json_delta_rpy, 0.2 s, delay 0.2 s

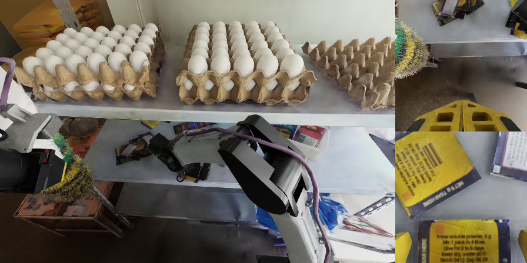R 363 -2 15, 43 -25 -87, -49 -87 1, 94. L 215 265 302, 46 -10 -88, -21 -98 0, 0. Camera -4 5 598, 68 -6 -73, -14 -99 -4

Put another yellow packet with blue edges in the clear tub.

{"right": {"position": {"x": -0.4, "y": -0.1, "z": -0.5}, "rotation": {"roll": -0.1, "pitch": 0.1, "yaw": 0.3}, "grip": 0.94}}
